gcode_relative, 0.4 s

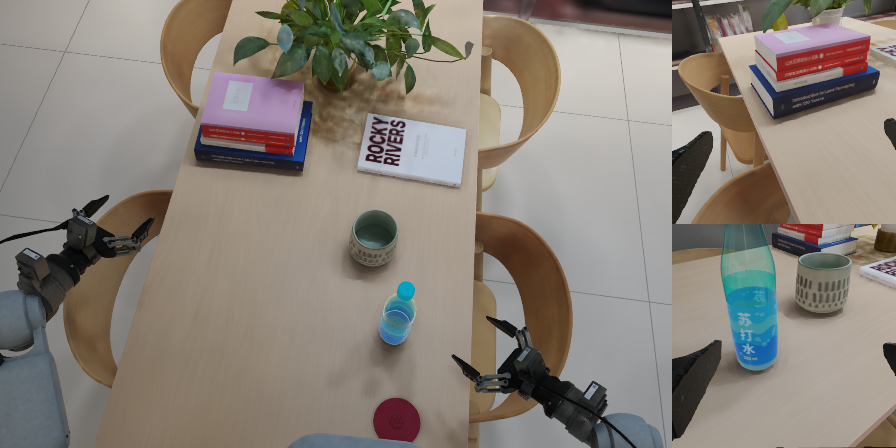R 372 -201 127, 59 76 -27, 79 -62 0, 100. L 544 460 161, 89 -36 -27, -37 -93 1, 100. Camera 33 30 1166, 46 3 -89, 11 -99 2

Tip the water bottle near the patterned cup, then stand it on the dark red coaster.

T1 G91 G1 X-1.5 Y23.8 Z-6.8 A-0.2 B0.0 C6.0 S100.4
